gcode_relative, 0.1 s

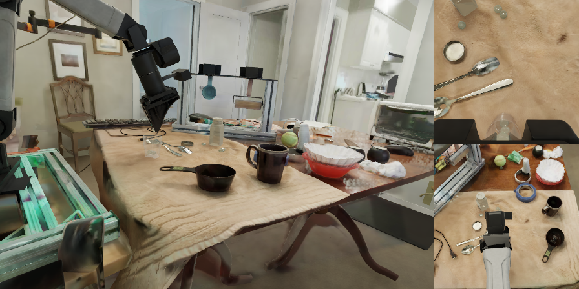R 364 40 94, 42 3 -90, 0 -100 -3, 14. Camera 204 -655 232, 45 86 -25, 89 -45 8

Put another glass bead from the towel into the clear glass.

G91 G1 X0.1 Y-0.6 Z-0.2 A-0.1 B0.2 C0.0 S8.0
